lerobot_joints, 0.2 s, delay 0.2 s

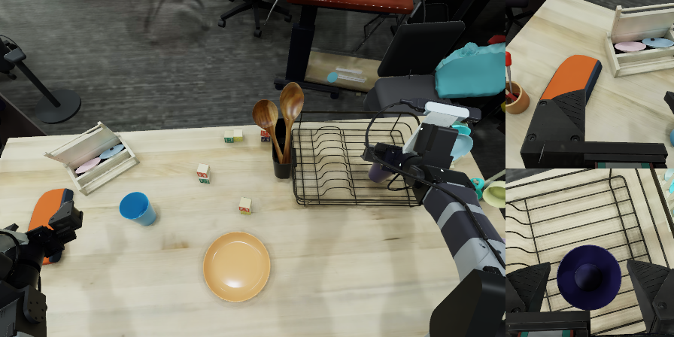R joints -17 109 82 -20 1 0, 511 -402 129, 66 -20 -72, -29 -96 0, 93. L joints 32 69 47 -5 7 3, 360 442 213, 81 37 -46, 41 -91 0, 93. Camera 147 -1 777, 47 -3 -88, -6 -100 0
{"right_j1.pos": -16.5, "right_j2.pos": 108.8, "right_j3.pos": 82.5, "right_j4.pos": -19.8, "right_j5.pos": 0.5, "right_j6.pos": 0.0, "right_grip.pos": 100, "left_j1.pos": 31.6, "left_j2.pos": 69.0, "left_j3.pos": 46.9, "left_j4.pos": -5.0, "left_j5.pos": 6.9, "left_j6.pos": 2.9, "left_grip.pos": 100}

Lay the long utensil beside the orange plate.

{"right_j1.pos": -15.8, "right_j2.pos": 102.0, "right_j3.pos": 80.9, "right_j4.pos": -25.5, "right_j5.pos": 0.8, "right_j6.pos": 0.2, "right_grip.pos": 100, "left_j1.pos": 31.6, "left_j2.pos": 69.0, "left_j3.pos": 46.9, "left_j4.pos": -5.0, "left_j5.pos": 6.9, "left_j6.pos": 2.9, "left_grip.pos": 100}
